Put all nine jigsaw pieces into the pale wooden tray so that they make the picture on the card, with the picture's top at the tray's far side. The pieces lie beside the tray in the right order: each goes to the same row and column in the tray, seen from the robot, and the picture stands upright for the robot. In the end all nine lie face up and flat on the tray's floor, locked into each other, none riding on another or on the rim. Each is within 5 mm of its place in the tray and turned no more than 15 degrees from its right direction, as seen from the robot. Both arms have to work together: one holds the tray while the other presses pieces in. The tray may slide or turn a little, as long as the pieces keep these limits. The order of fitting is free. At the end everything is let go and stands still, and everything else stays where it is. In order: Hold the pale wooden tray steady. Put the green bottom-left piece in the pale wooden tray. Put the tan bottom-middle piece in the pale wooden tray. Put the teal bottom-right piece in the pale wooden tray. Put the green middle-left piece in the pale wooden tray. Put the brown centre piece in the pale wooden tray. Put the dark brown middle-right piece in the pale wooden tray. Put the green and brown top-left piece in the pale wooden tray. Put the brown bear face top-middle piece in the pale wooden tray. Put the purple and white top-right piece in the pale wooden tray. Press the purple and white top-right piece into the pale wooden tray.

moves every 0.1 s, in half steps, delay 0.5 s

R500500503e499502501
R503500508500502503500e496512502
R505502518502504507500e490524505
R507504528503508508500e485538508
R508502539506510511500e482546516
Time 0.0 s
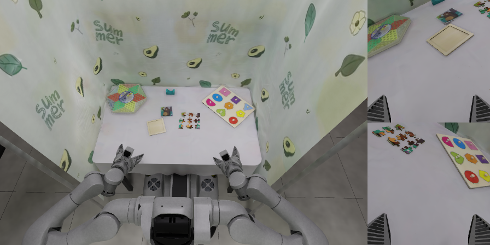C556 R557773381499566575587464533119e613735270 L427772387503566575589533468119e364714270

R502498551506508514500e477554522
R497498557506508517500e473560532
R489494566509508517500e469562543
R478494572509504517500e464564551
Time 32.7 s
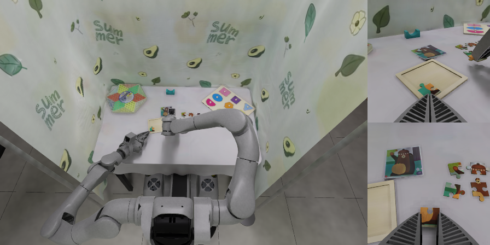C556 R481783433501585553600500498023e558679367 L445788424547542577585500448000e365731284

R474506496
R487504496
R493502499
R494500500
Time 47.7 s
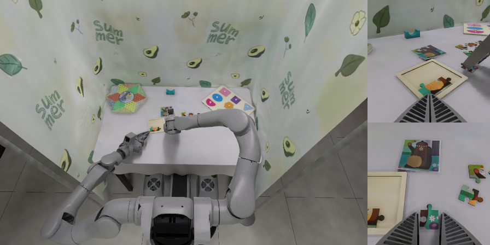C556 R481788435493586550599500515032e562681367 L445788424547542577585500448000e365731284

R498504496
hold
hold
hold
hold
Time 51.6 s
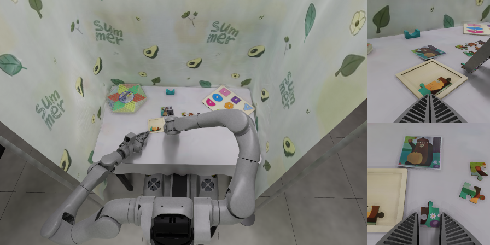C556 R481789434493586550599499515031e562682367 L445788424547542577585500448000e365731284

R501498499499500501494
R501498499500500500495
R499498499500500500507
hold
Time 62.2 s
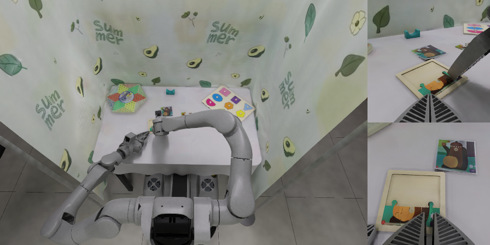C556 R464788432491586550598499519010e550684369 L445788424547542577585500448000e365731284

R602504539504538501500
R576510526503532500500
R552516515500524500500
R524512506500512500500
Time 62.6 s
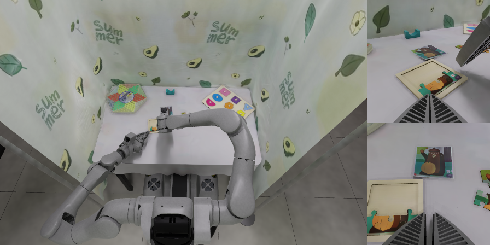C556 R475784437497586552600499508010e555682368 L445788424547542577585500448000e365731284

R510506498
R503502494
R501502496
R503502497
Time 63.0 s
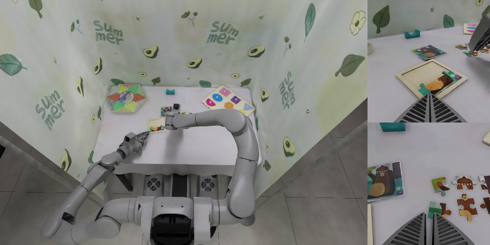C556 R493785444509584554599500484010e560683368 L445788424547542577585500448000e365731284

R503502497
hold
hold
hold
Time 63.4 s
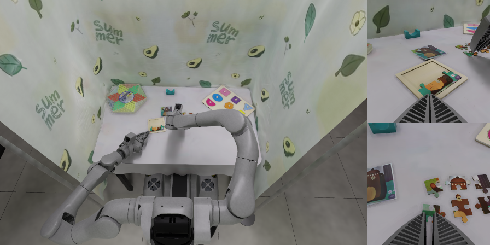C556 R495786445511584554598500481010e560684368 L445788424547542577585500448000e365731284

hold
R502504504500500500523
R502510510500500500523
R501512511500500500513
R498510509
R496508507
R496506504
R497504503
R497504503
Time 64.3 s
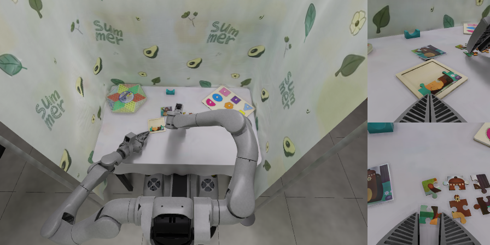C556 R496787446511584553598500480031e560685368 L445788424547542577585500448000e365731284

R496502504
R496500504
R500500500500500500500
hold
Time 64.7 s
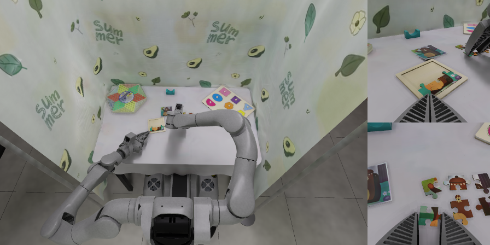C556 R496789446512584553598499480032e559686369 L445788424547542577585500448000e365731284

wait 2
R496500502
R493498505
R493500502
R493502499
R493504499
R494506497
R494506497
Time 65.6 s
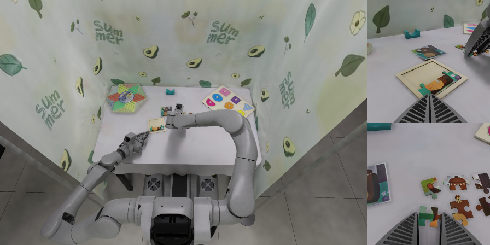C556 R496789447512584553598499479032e559686369 L445788424547542577585500448000e365731284

R493506499
R493506499
R494506497
R494506497
R493506499
R493506499
R494506497
R494506497
R493506499
R493506499
R494506497
R494506497
R493506499
R493506499
R494506497
R494506497
R493506499500498500495
R493506499500498500495
R496504499500498500494
R498504496499500501494
R500504497500500500494
R500504497499500499494
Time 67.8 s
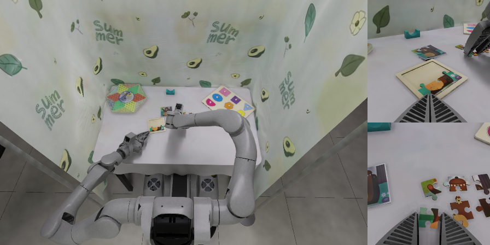C556 R496789447512584553598499479031e559686369 L445788424547542577585500448000e365731284

R500504497499500499494
R500504497500500500495
R500504497500500500495
R500504497500498500507
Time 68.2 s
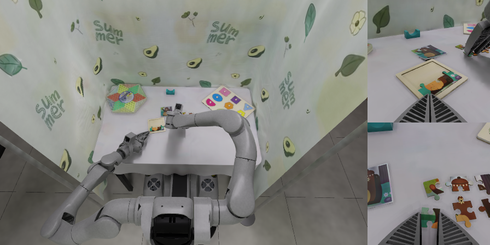C556 R496789447511584554598500479023e558686369 L445788424547542577585500448000e365731284

R500504497
R500504497
R500504497
R500504497
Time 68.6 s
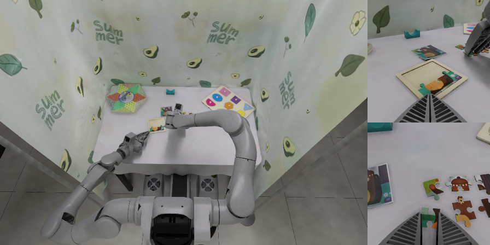C556 R496789447512584554598500479022e558686369 L445788424547542577585500448000e365731284

R500504497
R500504497
R500504497
R500504497
R500504497
R500498497
R500490497
R481480494499496499500
R463468493500494500500
R427466491501484501500
R407474486501476501500
R387484481501470501500
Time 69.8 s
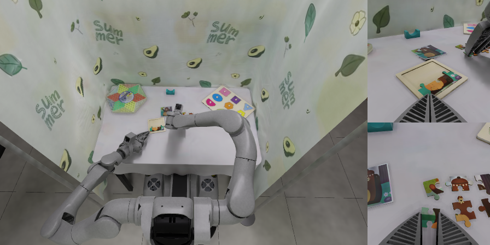C556 R496789447512584554598500480022e558686369 L445788424547542577585500448000e365731284

R379488482501466501500
R376494476501466501500
R377498475501466501500
R393506478500470500500
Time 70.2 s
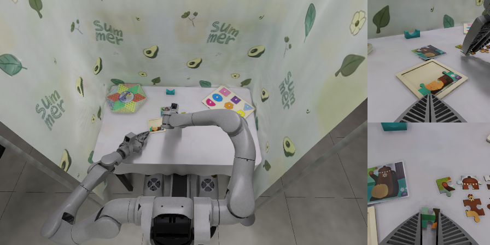C556 R487785445508584553599499486022e555685369 L445788424547542577585500448000e365731284

R410512483500474500500
R436512488501484501500e470526500
R456508489501492501500e476526500
R476508494
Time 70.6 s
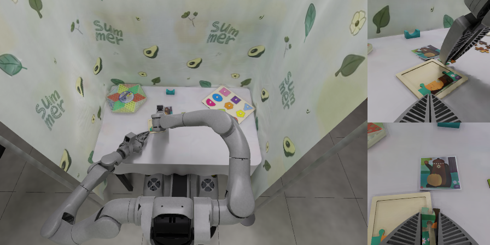C556 R464784440496584554600500508022e546685369 L445788424547542577585500448000e365731284

R487504496
R492502500
R493500502
R494500500
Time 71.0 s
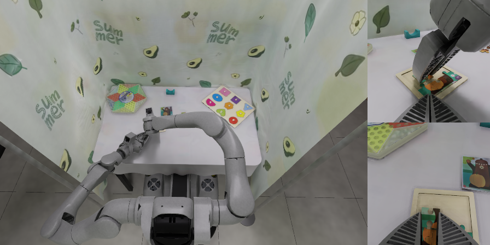C556 R450787438488584553598500522022e538689369 L445788424547542577585500448000e365731284

R494500500
R494500500
R494500500
R494500500
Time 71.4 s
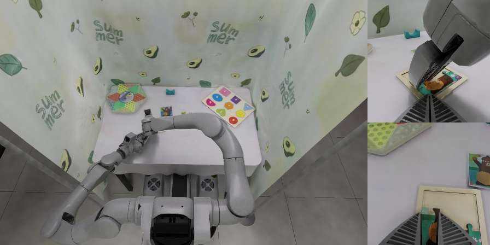C556 R448788437488584553597500523022e537691369 L445788424547542577585500448000e365731284

R494500500
R494500500
R494500500
R494500500
R494500500
R494500500
R494500500
R494500500
R494500500
R494500500
R494500500
R494500500
R494500500
R494500500
R494498500
R494498500
R494498500
R494498500
R494498500
R494498500
R494498500
R494498500
R496498499
R496498499
R494498500
R494498500
R494498500
R496498499
R496498499
R494498500
R496498499
R496498499
R496498499
R496500499
R497500500
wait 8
R497500500
R494500500500496500500
R496500502
hold
hold
hold
hold
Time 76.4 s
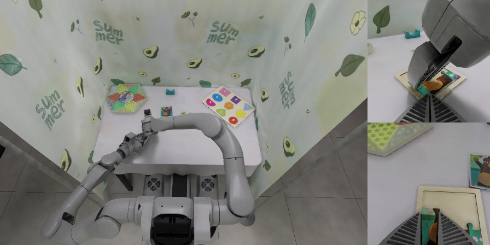C556 R447788437487584553597500524022e537691369 L445788424547542577585500448000e365731284

hold
hold
hold
hold
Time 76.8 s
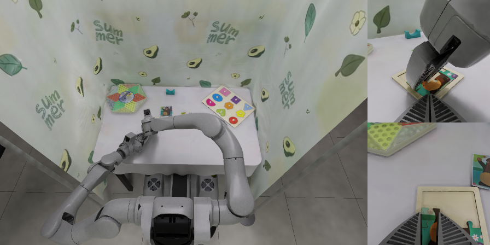C556 R447788437486584553597500525022e537691369 L445788424547542577585500448000e365731284

hold
R497500500500494500500
R494500500500488500500
R497500500500492500500
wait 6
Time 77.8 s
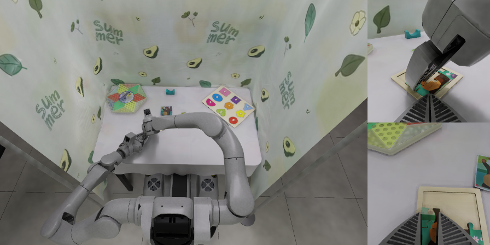C556 R446788437484584552596500530022e538691370 L445788424547542577585500448000e365731284

hold
hold
hold
R497500500500496500500
R494500500500494500500
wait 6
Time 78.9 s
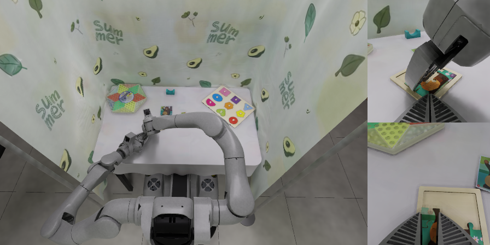C556 R446788437483584552595500532022e538690370 L445788424547542577585500448000e365731284

hold
hold
hold
hold
R499500499500498500500
R499500499500494500500
R499500499
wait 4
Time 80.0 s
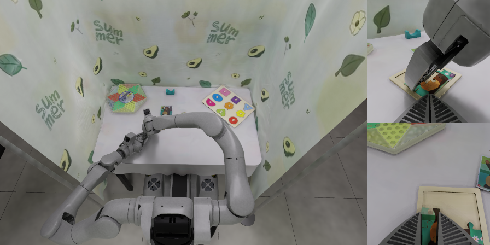C556 R445788437482584552594500533022e538690370 L445788424547542577585500448000e365731284

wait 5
R497500500
R494500500500498500500
R497500500
R497500500
hold
hold
hold
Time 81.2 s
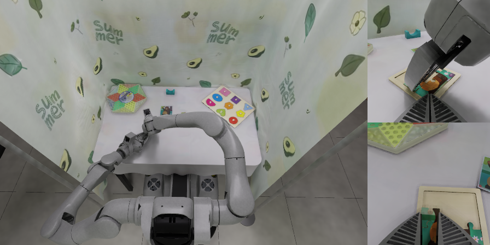C556 R445788437481584551594500535022e539690370 L445788424547542577585500448000e365731284

hold
hold
hold
hold
hold
R497500500500496500500
R494500500500494500500
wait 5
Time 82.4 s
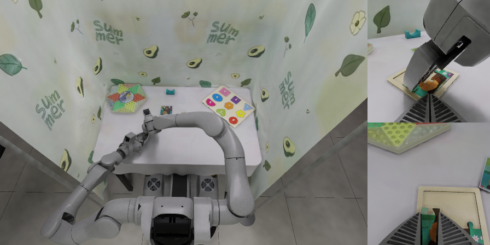C556 R445788437480584551593499537022e539690370 L445788424547542577585500448000e365731284

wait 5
R500500497
R498500496
R500500494 L500502497
R500500492 L500500494
R501500493500504500500 L498500496
R504500496500508500500 L500502497
R506500497499512501500
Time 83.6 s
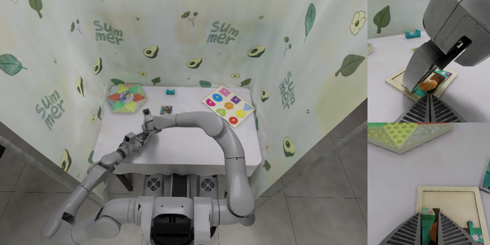C556 R444788437480584551592499538022e539690370 L445788424547542577585500448000e365731284

R506500497499514501500
R506500497500514500500
R506500497500514500500
R506500497499514501500
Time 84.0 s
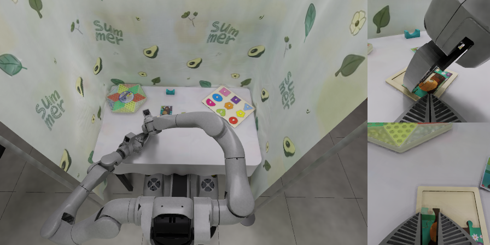C556 R445788437480583551593499537022e539690370 L445788424547542577585500447000e365731284

R507500498499514501500
R504500498500510500500
R504500498500508500500
hold
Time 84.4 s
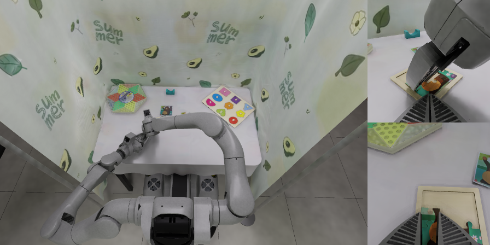C556 R446788436485583553596499529022e538690369 L445788424547542577585500447000e365731284

hold
hold
hold
hold
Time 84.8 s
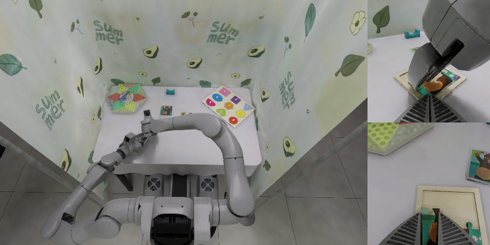C556 R447788436488583554597499522022e537691369 L445788424547542577585500447000e365731284

hold
hold
R499498499
R497494500
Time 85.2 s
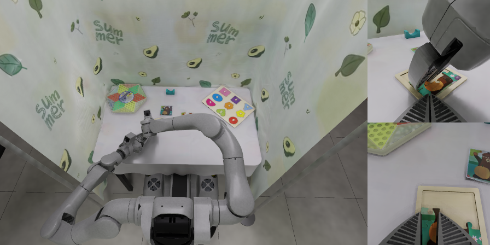C556 R448788436489583554598499521022e536691369 L445788424547542577585500448000e365731284

R499494501
R499494501
R499496501500496500500
R497496503
R497496503
R499496501
